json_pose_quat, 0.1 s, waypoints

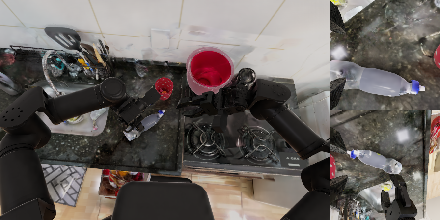R 425 -70 292, -1 74 -67, 32 64 70, 43. L 382 147 213, 15 17 -97, -63 -74 -23, 78. Camera 153 8 1036, 34 -2 -94, 7 -100 4
{"right": {"position": [0.425, -0.070, 0.292], "rotation": [0.071, -0.145, -0.903, -0.398], "gripper": 0.043}, "left": {"position": [0.382, 0.147, 0.213], "rotation": [0.108, -0.932, 0.343, -0.042], "gripper": 0.078}}

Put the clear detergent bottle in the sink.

{"right": {"position": [0.393, -0.100, 0.288], "rotation": [0.140, -0.280, -0.839, -0.445], "gripper": 0.044}, "left": {"position": [0.389, 0.093, 0.220], "rotation": [0.113, -0.913, 0.390, 0.031]}}
